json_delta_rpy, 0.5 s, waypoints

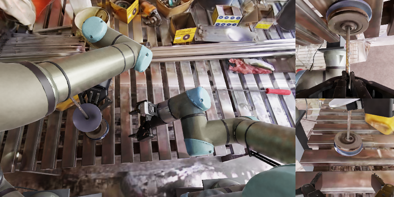R 293 16 61, 0 72 -70, 100 0 0, 88. L 306 160 135, -89 31 -34, -33 -94 -1, 8. Camera 73 -15 776, 42 -6 -91, -6 -100 3

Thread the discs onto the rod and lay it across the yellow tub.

{"right": {"position": {"x": 0.2, "y": -0.7, "z": 0.0}, "rotation": {"roll": 0.0, "pitch": 0.0, "yaw": 0.1}}, "left": {"position": {"x": 0.1, "y": -0.1, "z": -6.5}, "rotation": {"roll": 0.0, "pitch": 0.1, "yaw": -0.1}, "grip": 0.00}}
